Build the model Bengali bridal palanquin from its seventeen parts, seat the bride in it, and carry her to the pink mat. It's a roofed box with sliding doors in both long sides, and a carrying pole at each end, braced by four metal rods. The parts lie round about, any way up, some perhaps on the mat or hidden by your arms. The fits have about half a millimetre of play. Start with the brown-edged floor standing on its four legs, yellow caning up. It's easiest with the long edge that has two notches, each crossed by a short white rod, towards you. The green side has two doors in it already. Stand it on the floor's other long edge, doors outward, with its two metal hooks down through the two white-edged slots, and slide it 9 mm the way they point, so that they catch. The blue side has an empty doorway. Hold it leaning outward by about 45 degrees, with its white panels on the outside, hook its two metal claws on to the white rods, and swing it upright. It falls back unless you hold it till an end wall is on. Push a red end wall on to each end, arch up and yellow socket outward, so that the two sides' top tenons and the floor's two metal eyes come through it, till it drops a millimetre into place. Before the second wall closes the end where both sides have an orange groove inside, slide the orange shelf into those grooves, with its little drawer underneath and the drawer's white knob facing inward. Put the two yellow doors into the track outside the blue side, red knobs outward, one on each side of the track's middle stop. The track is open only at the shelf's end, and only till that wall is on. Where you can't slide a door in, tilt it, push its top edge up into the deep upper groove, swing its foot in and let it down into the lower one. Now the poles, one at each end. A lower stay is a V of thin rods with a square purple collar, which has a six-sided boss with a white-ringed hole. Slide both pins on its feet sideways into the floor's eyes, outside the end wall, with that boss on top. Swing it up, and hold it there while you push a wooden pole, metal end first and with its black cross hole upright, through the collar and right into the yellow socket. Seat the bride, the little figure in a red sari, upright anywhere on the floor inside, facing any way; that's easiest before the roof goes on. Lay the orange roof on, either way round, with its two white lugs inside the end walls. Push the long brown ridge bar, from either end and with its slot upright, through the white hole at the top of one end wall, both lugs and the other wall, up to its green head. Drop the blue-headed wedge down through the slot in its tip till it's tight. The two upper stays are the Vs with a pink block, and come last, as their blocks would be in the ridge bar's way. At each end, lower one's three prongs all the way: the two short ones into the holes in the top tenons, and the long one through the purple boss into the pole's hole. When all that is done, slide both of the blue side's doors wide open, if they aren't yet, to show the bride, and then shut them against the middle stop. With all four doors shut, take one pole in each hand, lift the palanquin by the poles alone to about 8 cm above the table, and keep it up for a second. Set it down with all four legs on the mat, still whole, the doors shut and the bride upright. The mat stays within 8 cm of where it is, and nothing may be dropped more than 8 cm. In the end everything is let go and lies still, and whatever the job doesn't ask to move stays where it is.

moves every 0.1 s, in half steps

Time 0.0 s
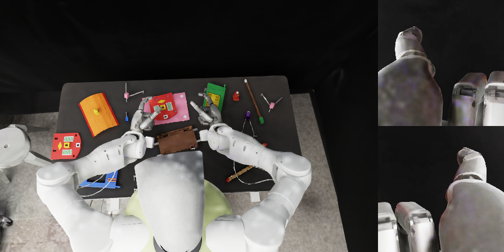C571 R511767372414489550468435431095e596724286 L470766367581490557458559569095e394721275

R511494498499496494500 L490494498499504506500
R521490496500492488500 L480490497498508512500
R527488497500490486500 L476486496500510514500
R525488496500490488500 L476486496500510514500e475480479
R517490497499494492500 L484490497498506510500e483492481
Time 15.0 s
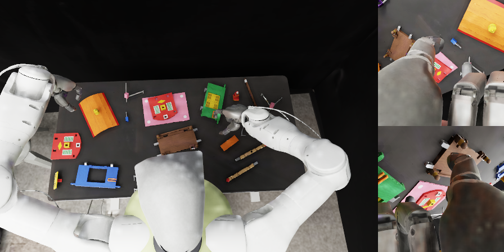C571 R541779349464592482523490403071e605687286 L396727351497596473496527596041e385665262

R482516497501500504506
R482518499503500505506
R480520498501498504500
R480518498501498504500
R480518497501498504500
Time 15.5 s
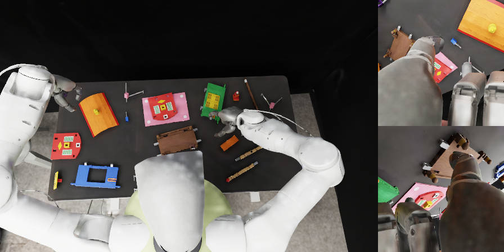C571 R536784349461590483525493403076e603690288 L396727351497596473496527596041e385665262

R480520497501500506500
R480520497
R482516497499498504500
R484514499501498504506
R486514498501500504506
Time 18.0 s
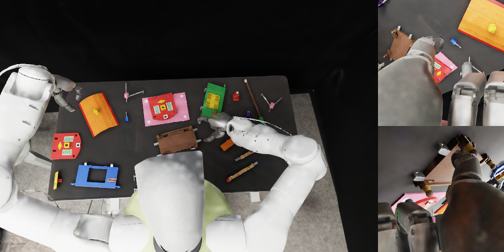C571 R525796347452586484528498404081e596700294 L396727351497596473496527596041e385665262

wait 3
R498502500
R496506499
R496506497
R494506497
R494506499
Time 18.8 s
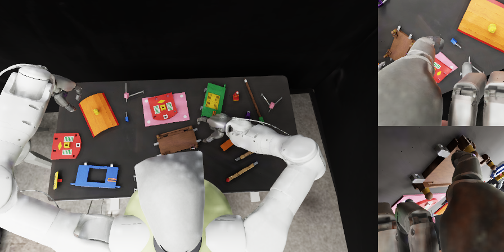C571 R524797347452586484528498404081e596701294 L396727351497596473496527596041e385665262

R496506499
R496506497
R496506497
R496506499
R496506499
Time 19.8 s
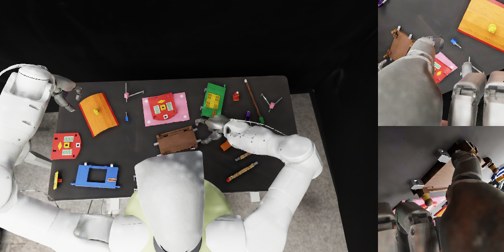C571 R522799346452586484528498404081e594703295 L396727351497596473496527596041e385665262

R496506499
R496506497
R496506497
R496506499
R496506499
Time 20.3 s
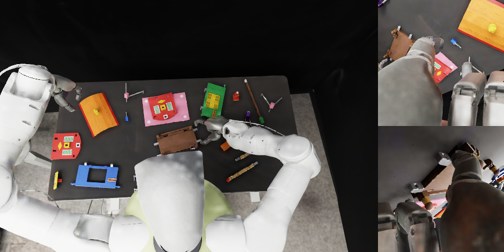C571 R521801345452586484528498404081e593704296 L396727351497596473496527596041e385665262

R496504499
R496506499
R498508500
R498508498
R496506497
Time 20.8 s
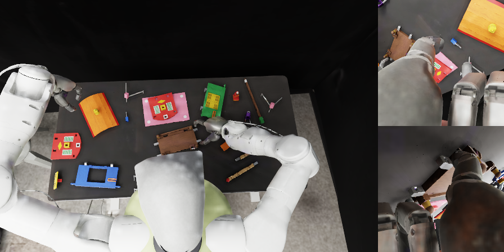C571 R520802345452586484528498404081e593705296 L396727351497596473496527596041e385665262

R498506500
R500506500
R498504500
R498504500
R500506500
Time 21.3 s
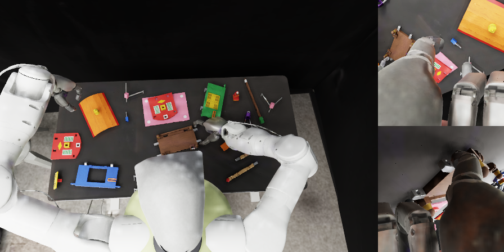C571 R520804345452586484528498404081e592706296 L396727351497596473496527596041e385665262

R500506500
R498506500
R500500500
R500500500
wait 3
R500500498500500500495
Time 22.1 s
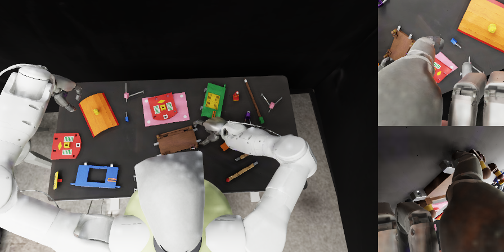C571 R520804345452586484528498404082e592706296 L396727351497596473496527596041e385665262

R501498496500500500495
R500498498500500500489
R500498500500500500489
R502500500500500498489
R502500502502500498489
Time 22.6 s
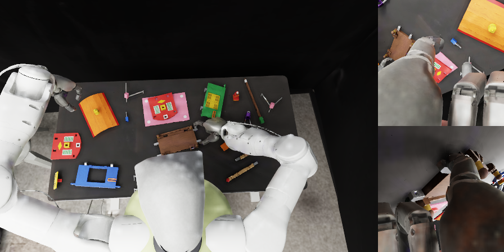C571 R520804345452586484528498404069e592706296 L396727351497596473495527596041e385665262

R502500502502500500495
R502500502500500500495
R502500500500500500495
R502500500500500500505
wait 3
R500492502
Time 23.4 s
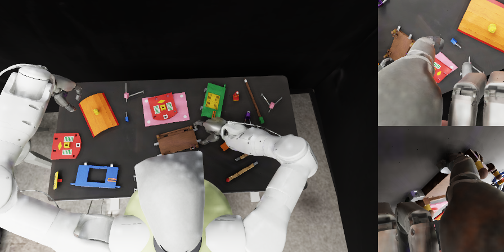C571 R520804345452586484528498404069e592705296 L396727351497596473495527596041e385665262

R500482502
R498476502
R498476502
R497474504
R497470504
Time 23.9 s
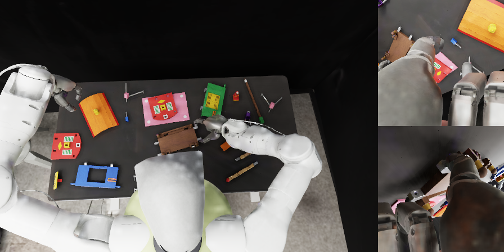C571 R520798346452586484528498404069e594702296 L396727351497596473495527596041e385665262

R497470504500498500500
R497470504
R498482502
R498494500
hold
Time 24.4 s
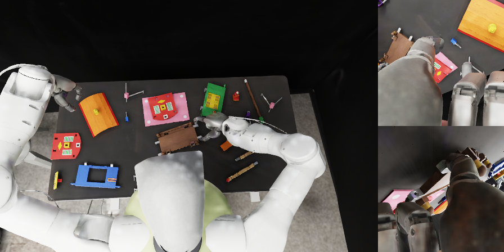C571 R520793346453587484529498404069e595699295 L396727351497596473495527596041e385665262

hold
R497472504500496502500
R495446507500492502500
R494436509500492502500
R495436507500492502500
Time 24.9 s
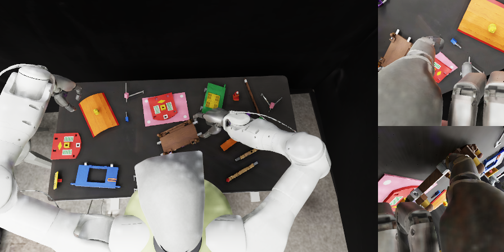C571 R519785347453586481533498406069e597694294 L396727351497596473495527596041e385665262

R496436509500490502500
R496436509500488502500
R496436509500488500500
R494436509500488500500
R494436511500486500500
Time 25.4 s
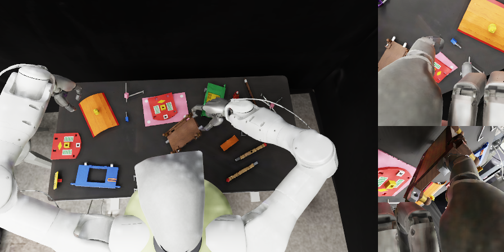C571 R518766350455586476544497410069e598685293 L396727351497596473495527596041e385665262

R496436513500484500500
R494446511506486491500
R494456509513488482500
R495468505516490476500
R495478505517494475500
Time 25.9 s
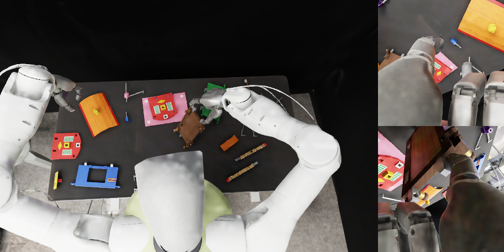C571 R518755353471594480553498415068e595677293 L396727351497596473495527596041e385665262

R495482503516494476500
R497482504516494476500
R497484504517496475500
R495486503517496475500
R495490503516498476500
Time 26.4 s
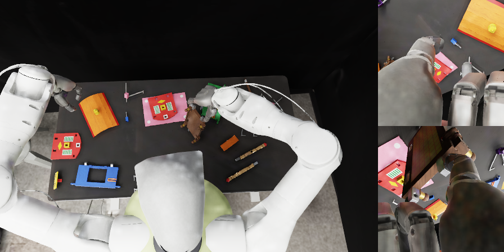C571 R517751354494600495556499417068e591669293 L396727351497596473495527596041e385665262

R495490503518498477500
R494492501519498475500
R490494498517498475500
R483496491514498480500
R478498486513498484500
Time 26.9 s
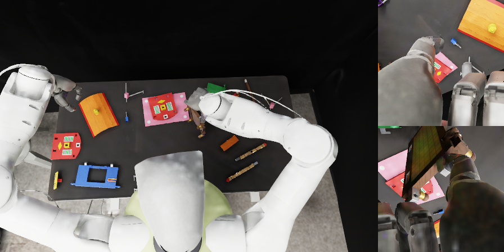C571 R514749353515598510557500418068e584663294 L396727351497596473496527596041e385665262

R480498488508500487500
R480500488503500494505
R478502484
R477504482
R476504484
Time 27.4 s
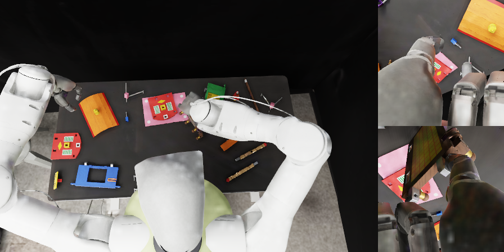C571 R509750349519597513557500418068e580662296 L396727351497596473496527596041e385665262

R482502487
R482504487
R482506487
R482506487
R482504489
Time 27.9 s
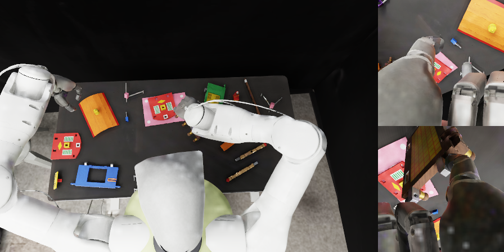C571 R505751346519597513557500418068e578662297 L396727351497596473496527596041e385665262

R484504489
R486504489
R489504492
R491504492
R489504492
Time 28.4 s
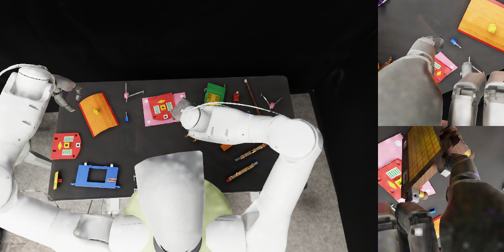C571 R501752344519597513557500418068e575662298 L396727351497596473496527596041e385665262

R489506492e486490501
R491506492e486490500
R493504493
R495504495
R495504495
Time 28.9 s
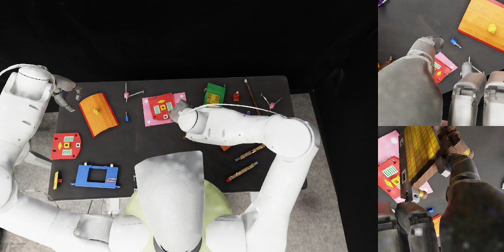C571 R499752343519597513557500418068e573661298 L396727351497596473496527596041e385665262

R495504495
R495504495
R495504493
R495504493e486488498
R495504495e484486497
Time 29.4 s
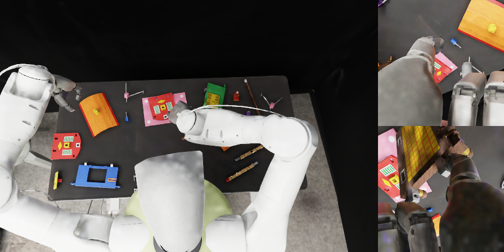C571 R498753342519597513557500418068e571660298 L396727351497596473496527596041e385665262

R495504495
R495504493
R493504493
R495504495
R497504495
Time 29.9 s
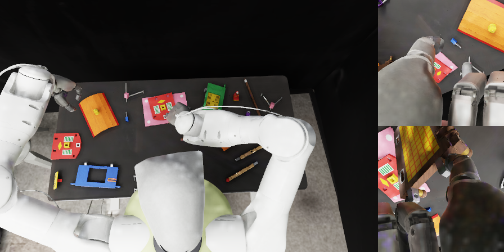C571 R497754341519597513557500418068e569660299 L396727351497596473496527596041e385665262

Re492490497
Re492490497
hold
hold
hold
hold
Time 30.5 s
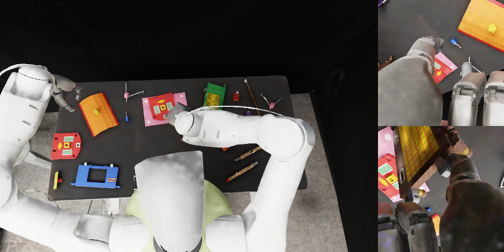C571 R496754341518597513557500418068e568659299 L396727351497596473496527596041e385665262

R493506495498500502500
R484512487497500504500
R480514484497500504500
R480514484497500504500
R488510490e480492500
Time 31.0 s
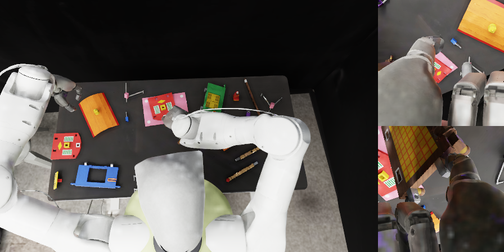C571 R492756338516598511557500418068e566661300 L396727351497596473496527596041e385665262

R488510490497500504500e478490498
R484514489497500506500
R480516486495500505500
R480514486495500505500
R488510490
